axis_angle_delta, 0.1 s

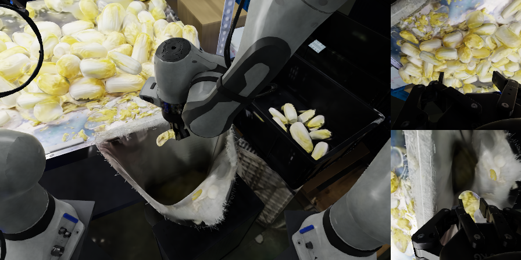R 287 54 81, 16 3 -99, -87 -47 -16, 34. L 350 431 404, 47 1 -88, -2 100 0, 88. Camera -194 -10 710, 62 0 -79, 4 -100 2

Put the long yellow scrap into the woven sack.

right position: -0.7 0.2 -1.5; rotation: 0.17 -0.48 0.86 2.2; gripper: 0.0
